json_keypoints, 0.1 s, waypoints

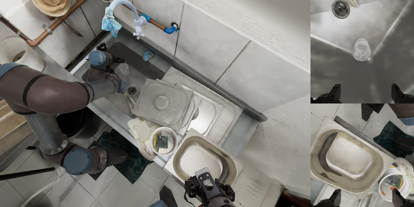R 279 -166 343, 23 15 -96, -54 84 0, 88. L 566 623 39, 46 26 -85, -45 89 3, 88. Camera 251 37 998, 23 18 -96, 61 -79 0
{"right": {"points": [251.6, -184.3, 458.0, 308.5, -211.4, 342.6, 250.3, -120.9, 342.8]}, "left": {"points": [510.3, 592.3, 141.1, 541.8, 671.2, 40.8, 590.3, 575.2, 38.1]}}

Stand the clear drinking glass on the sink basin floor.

{"right": {"points": [251.7, -184.2, 458.6, 307.7, -212.1, 343.0, 250.1, -121.3, 343.1]}, "left": {"points": [512.7, 592.8, 135.4, 544.2, 671.7, 35.0, 592.5, 575.9, 32.3]}}
